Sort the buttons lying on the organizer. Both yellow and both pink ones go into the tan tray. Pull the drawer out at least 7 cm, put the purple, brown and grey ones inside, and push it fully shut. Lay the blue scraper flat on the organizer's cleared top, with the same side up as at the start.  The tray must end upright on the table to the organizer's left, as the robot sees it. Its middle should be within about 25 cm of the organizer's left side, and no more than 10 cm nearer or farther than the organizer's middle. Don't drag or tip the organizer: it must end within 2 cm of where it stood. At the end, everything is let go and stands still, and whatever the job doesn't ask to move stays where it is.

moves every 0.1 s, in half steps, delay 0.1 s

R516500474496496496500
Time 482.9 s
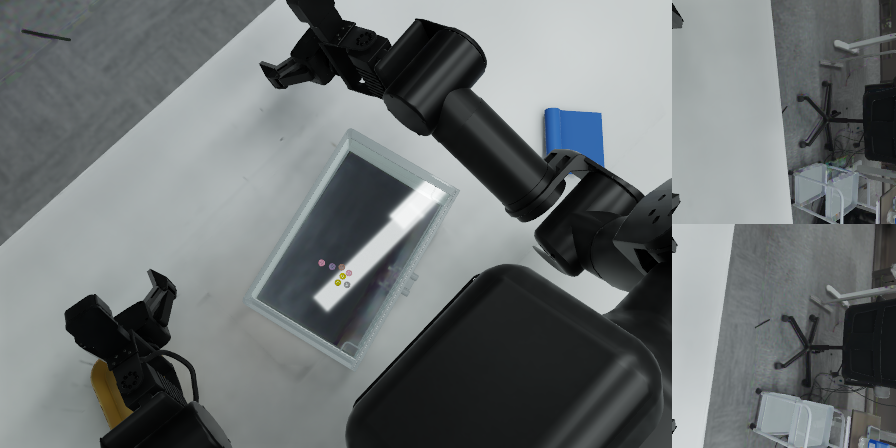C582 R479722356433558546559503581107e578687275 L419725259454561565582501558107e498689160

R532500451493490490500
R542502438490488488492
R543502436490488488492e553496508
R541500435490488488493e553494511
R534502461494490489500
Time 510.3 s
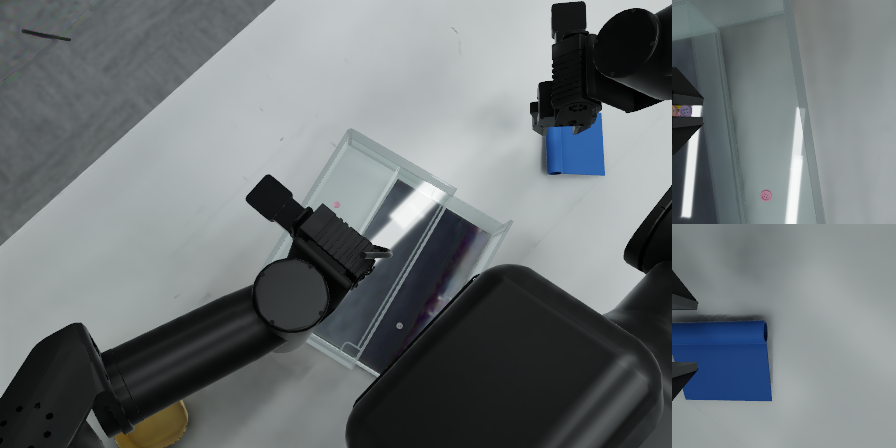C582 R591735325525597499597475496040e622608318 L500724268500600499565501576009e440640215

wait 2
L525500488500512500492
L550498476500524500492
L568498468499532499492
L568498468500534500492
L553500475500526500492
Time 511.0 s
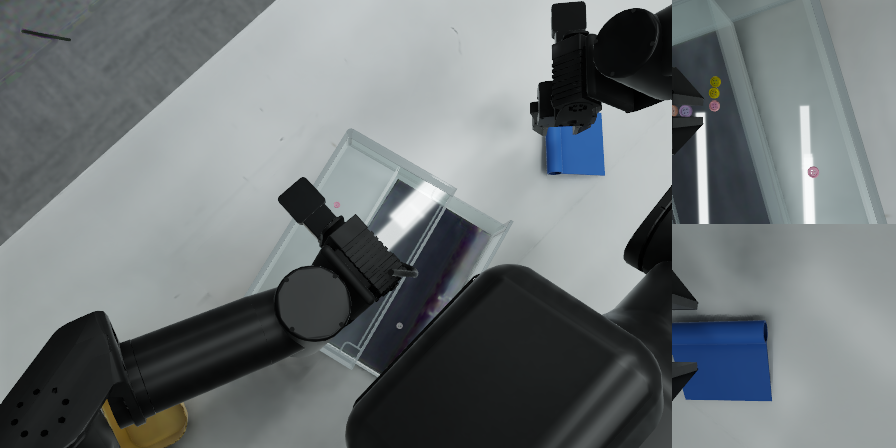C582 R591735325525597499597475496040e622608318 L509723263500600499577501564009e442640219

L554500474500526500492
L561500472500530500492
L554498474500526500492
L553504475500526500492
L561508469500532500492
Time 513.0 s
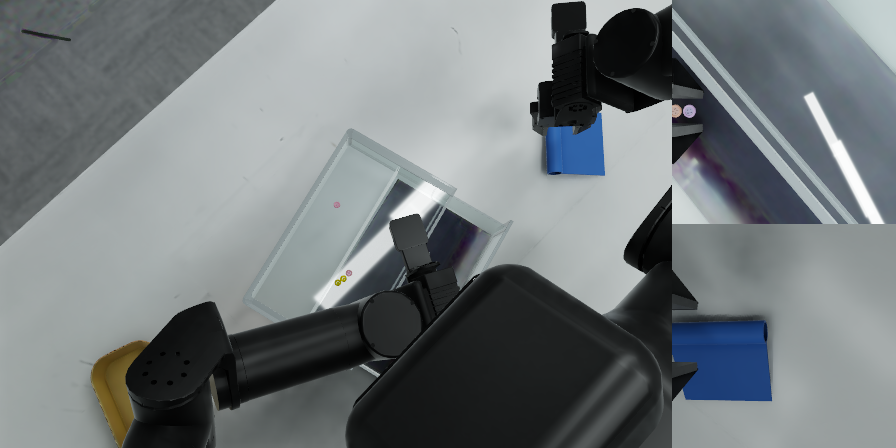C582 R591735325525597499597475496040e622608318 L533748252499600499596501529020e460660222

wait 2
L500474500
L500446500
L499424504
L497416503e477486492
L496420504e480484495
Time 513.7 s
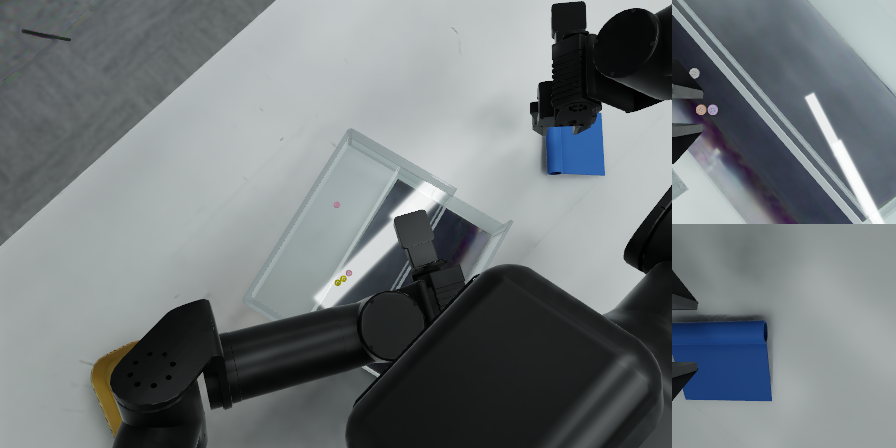C582 R591735325525597499597475496040e622608318 L534736252499600499596502528020e458658222

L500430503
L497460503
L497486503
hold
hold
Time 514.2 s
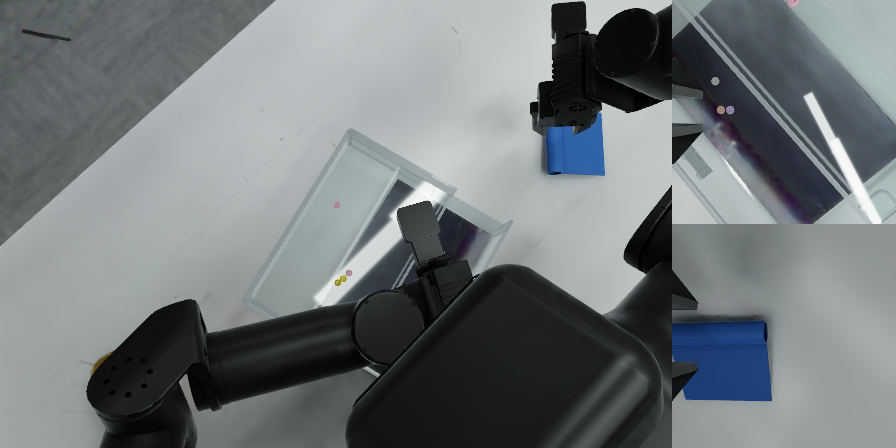C582 R591735325525597499597475496040e622608318 L534725253499600500596501528020e455655222

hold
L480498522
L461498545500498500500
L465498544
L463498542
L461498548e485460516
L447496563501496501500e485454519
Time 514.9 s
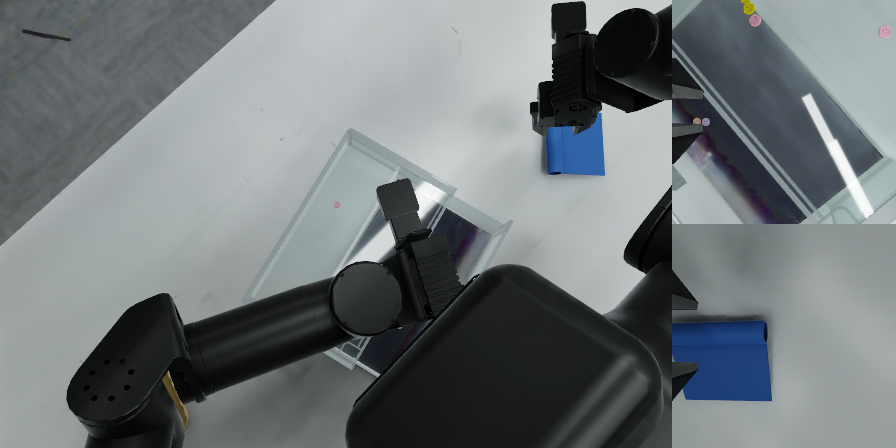C582 R591735325525597499597475496040e622608318 L527725261500600499596500529020e452651223

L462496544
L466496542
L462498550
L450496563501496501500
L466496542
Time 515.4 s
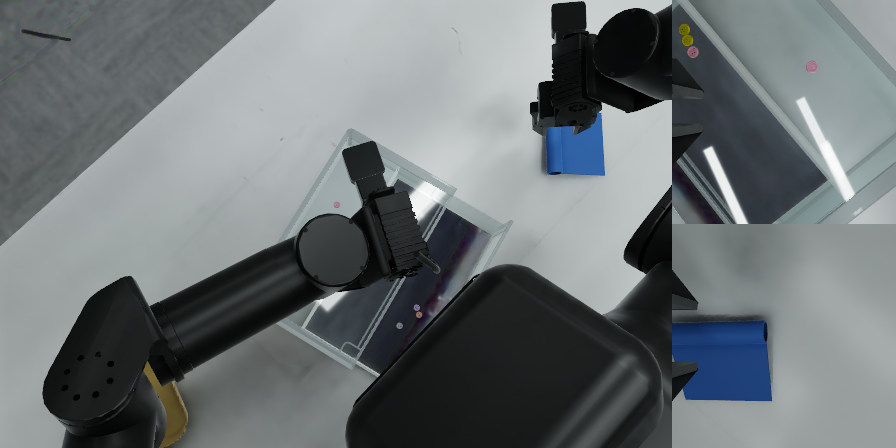C582 R591735325525597499597475496040e622608318 L516725273499600499595501530020e450644226

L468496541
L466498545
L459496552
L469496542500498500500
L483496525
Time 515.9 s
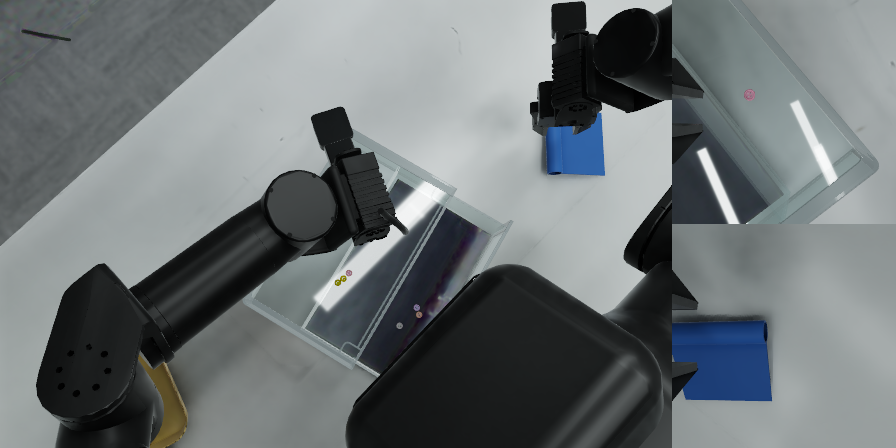C582 R591735325525597499597475496040e622608318 L507724284499600499595501532020e451640228

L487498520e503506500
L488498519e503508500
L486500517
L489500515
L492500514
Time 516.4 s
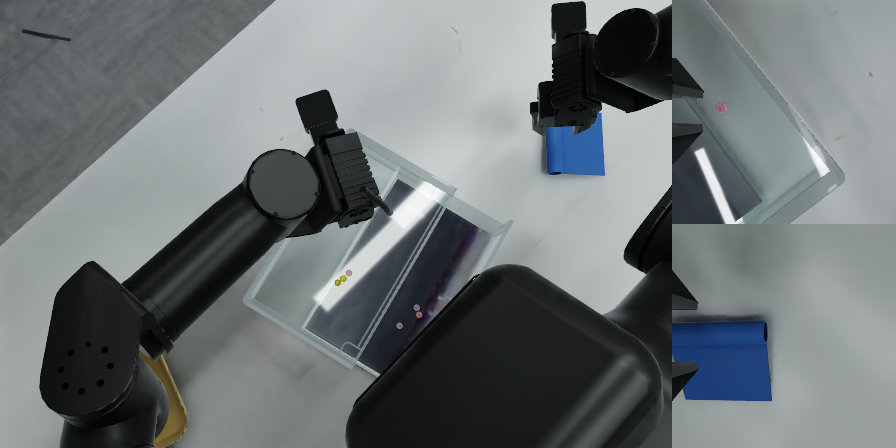C582 R591735325525597499597475496040e622608318 L503724288499600499595501532020e452640229

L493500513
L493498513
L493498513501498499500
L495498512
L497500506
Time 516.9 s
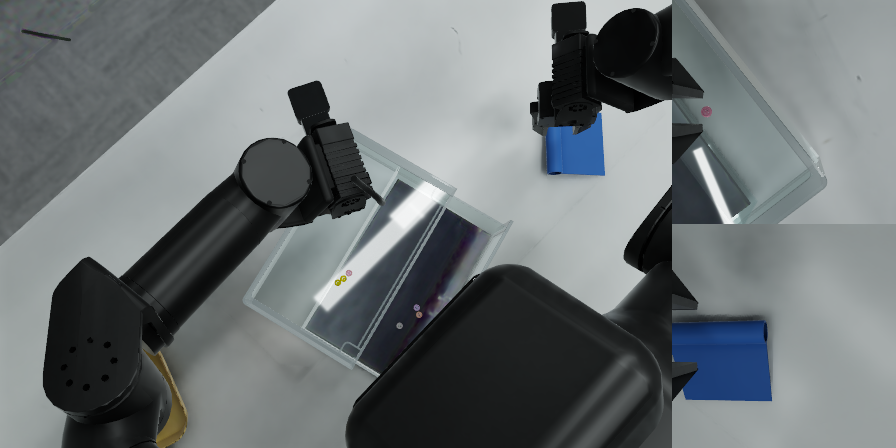C582 R591735325525597499597475496040e622608318 L501723291499600499594501533020e452639230

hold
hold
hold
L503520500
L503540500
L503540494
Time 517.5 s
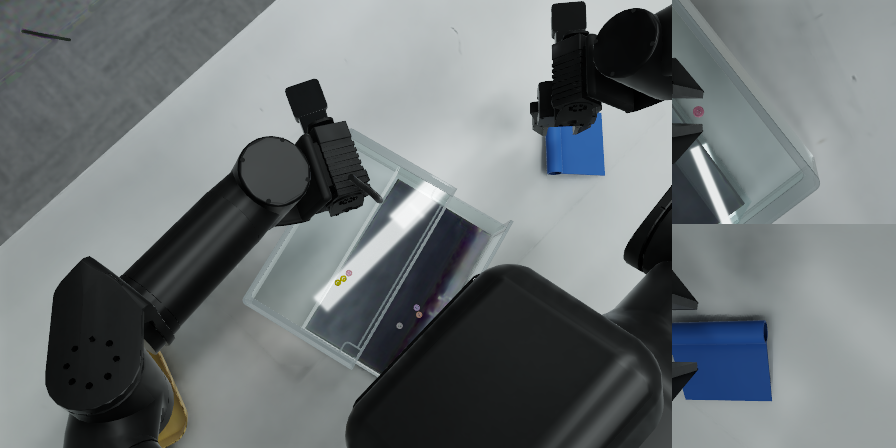C582 R591735325525597499597475496040e622608318 L500726292500600500594500533020e453640231

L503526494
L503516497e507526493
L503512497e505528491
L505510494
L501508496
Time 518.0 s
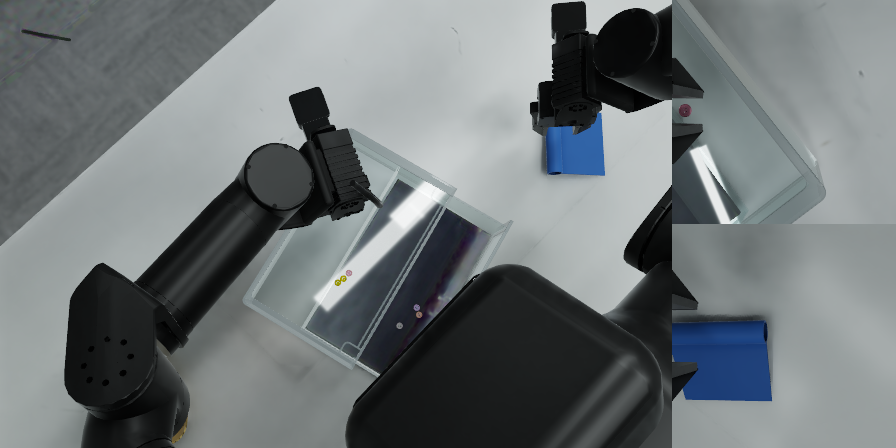C582 R591735325525597499597475496040e622608318 L501731292499600500594501533020e455644230

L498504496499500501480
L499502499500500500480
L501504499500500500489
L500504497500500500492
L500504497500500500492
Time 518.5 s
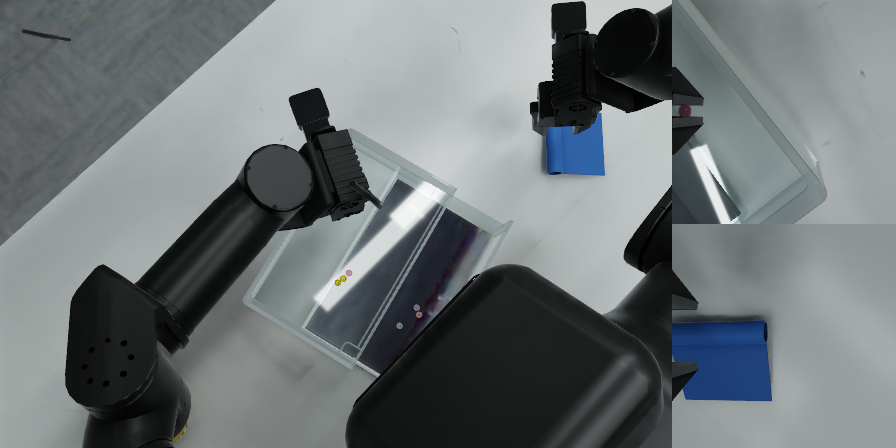C582 R591735325525597499597475496040e622608318 L501731292499600500594501533009e455645230

L500504497500500500492
L500498497
L500494497
L500468497
L499442501
L497454506
L496482507
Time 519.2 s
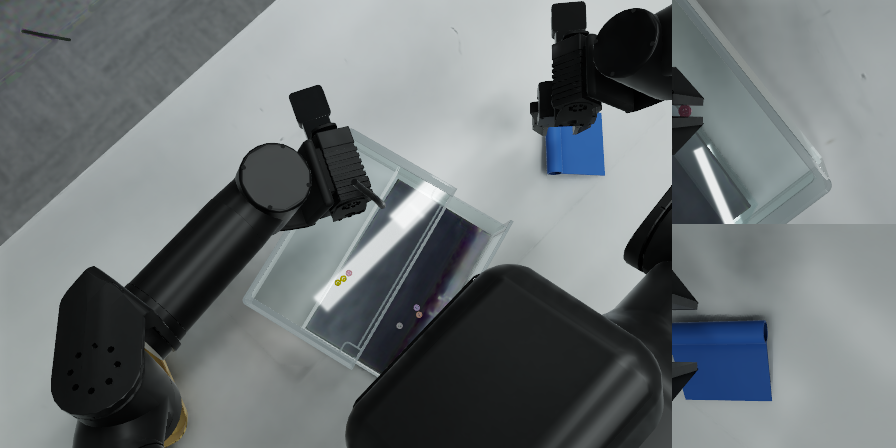C582 R591735325525597499597475496040e622608318 L501725291499600499594501533009e453643229

L499496501
L499496501
L500496503
L499498501
L499498501
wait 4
L477500481500506500492
L453500462500510500492
L459500470499506501492
L461500469499508501492
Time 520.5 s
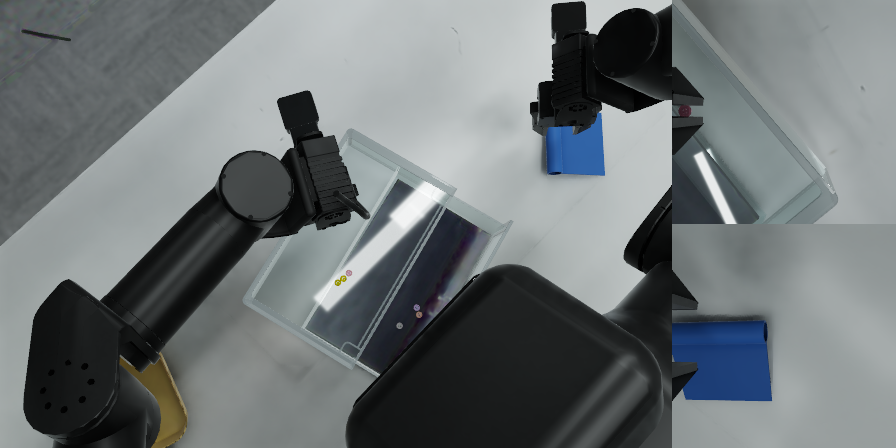C582 R591735325525597499597475496040e622608318 L496723287499600500596501529009e448641225

L455500461500512500492
L437502453500510500492
L462502470500506500492
L462502470500508500492
L455500461500512500492
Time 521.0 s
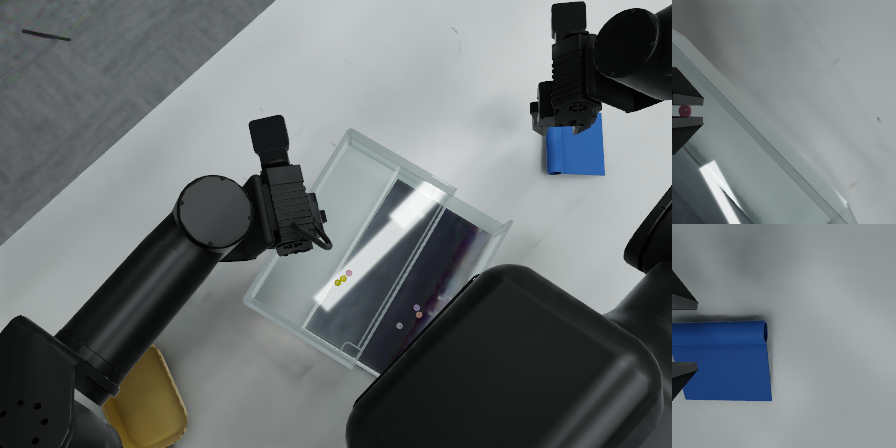C582 R591735325525597499597475496040e622608318 L486723279499600500598501521009e440638217

L437500453499510501492
L464500472500506500492e480502468
L462502470500506500492e483504465
L457502458499510499491
L443502450500512500491
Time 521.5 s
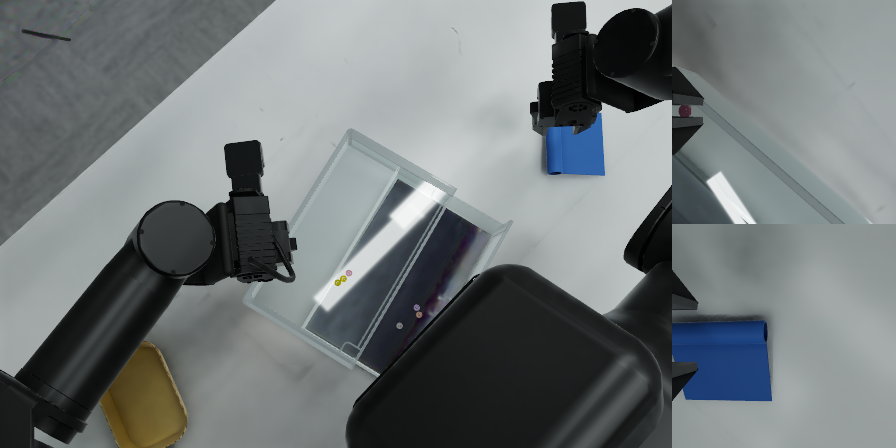C582 R591735325525597499597475496040e622608318 L475723270499600500599501513009e435637209

L464500472500508500491
L464500472500506500491
L453502462500510500491
L440502453500510500491
L464500472
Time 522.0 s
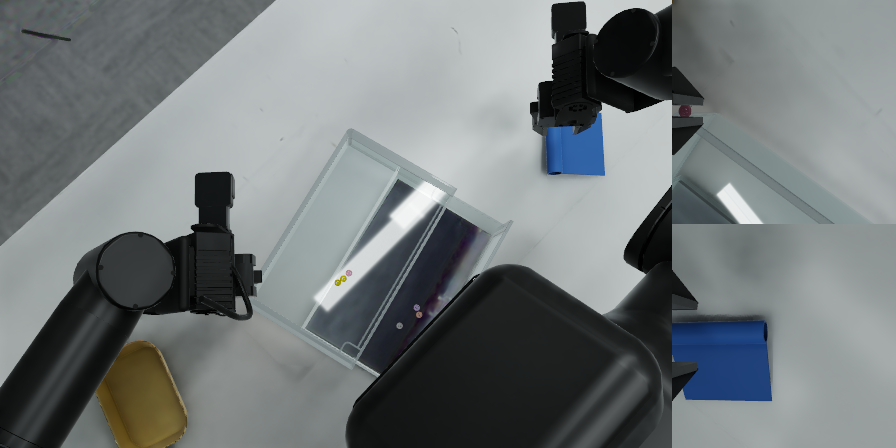C582 R591735325525597499597475496040e622608318 L463724260499600500600501504009e430635199

L465502470500506500491
L456506462500512500491
L442506451499512501491
L466502472e495504470
L466504472500506500491e496506469
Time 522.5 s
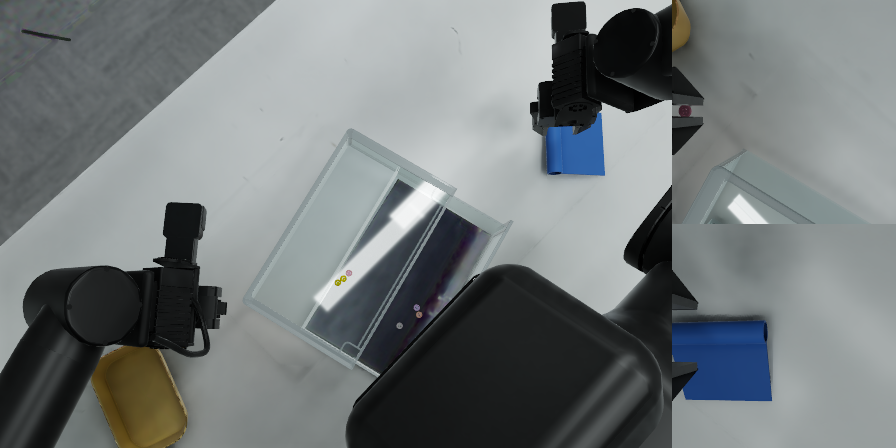C582 R591735325525597499597475496040e622608318 L452725252499600500600501495009e427633190

L458512461500510497491
L444514448499510499491
L469508469
L471510470499506499491
L459516462499512499491
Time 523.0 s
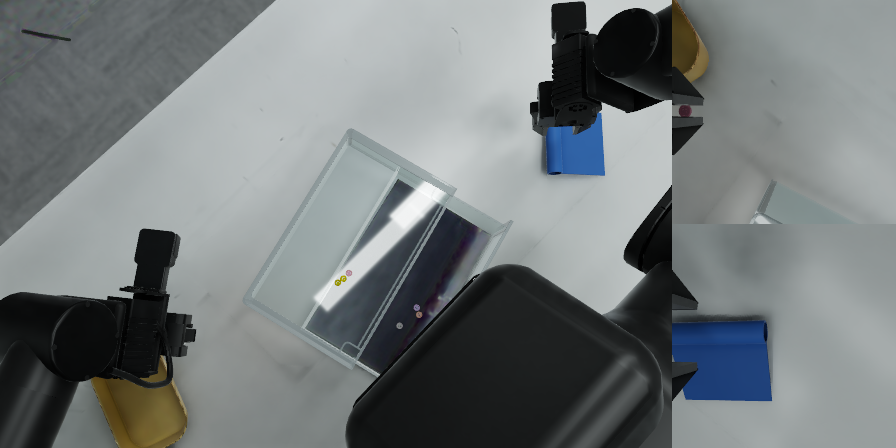C582 R591735325525597499597475496040e622608318 L442727244499600500599501488009e425633181

L446520450499512501491
L469512466499506501491
L470512467499506499491
L458518463499510499491e497480470
L446524450499510501491
